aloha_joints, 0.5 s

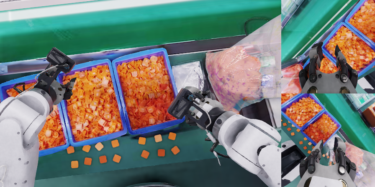R joints -78 -46 74 -136 -53 -9 66, 393 -132 231, 61 46 -65, 73 -64 23, 35. L joints 67 -72 -81 -105 65 -28 -71, 507 190 169, 58 -33 -75, -64 -75 -17, 36. Camera 240 6 1151, 19 -2 -98, -12 -99 0
[1.169, -1.251, -1.418, -1.831, 1.136, -0.484, -1.245, 0.30, -1.364, -0.798, 1.291, -2.368, -0.926, -0.158, 1.144, 0.29]

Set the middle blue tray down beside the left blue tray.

[1.016, -1.223, -1.308, -1.655, 1.107, -0.625, -1.240, 0.29, -1.230, -0.915, 1.016, -2.322, -1.066, -0.238, 1.198, 0.29]
